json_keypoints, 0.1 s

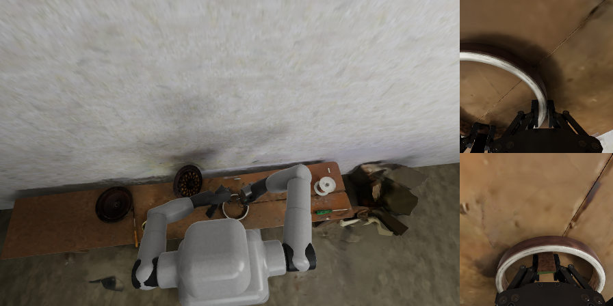R 297 -117 21, -3 9 -100, -91 -41 -1, 17. L 323 -19 20, 9 -9 -99, 72 69 0, 11. Camera 43 -36 1393, 39 -3 -92, -10 -100 -1
{"right": {"points": [300.3, -128.2, 140.2, 313.4, -109.9, 20.9, 280.1, -124.9, 20.6]}, "left": {"points": [311.6, -8.3, 139.0, 333.9, -8.1, 20.1, 311.4, -29.8, 19.9]}}

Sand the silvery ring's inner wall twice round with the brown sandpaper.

{"right": {"points": [298.2, -130.3, 138.3, 303.0, -115.6, 18.9, 284.6, -123.5, 18.8]}, "left": {"points": [303.4, 3.6, 138.2, 323.2, 4.1, 19.4, 311.3, -11.9, 19.0]}}
